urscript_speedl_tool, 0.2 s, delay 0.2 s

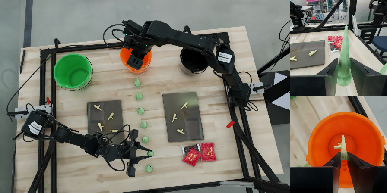R -47 884 438, -32 93 14, 38 -1 92, 9. L 7 933 -5, 96 26 -7, -7 0 -100, 17. Camera 1035, -1 97 25, 100 1 0

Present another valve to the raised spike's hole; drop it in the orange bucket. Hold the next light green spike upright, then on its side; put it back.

speedl(in_tool([-0.001, -0.005, 0.000, 0.00, 0.00, 0.00]), a=5) # right
rq_move(255) # right
speedl(in_tool([0.000, 0.000, 0.000, 0.00, 0.00, 0.00]), a=5) # left
rq_move(255) # left
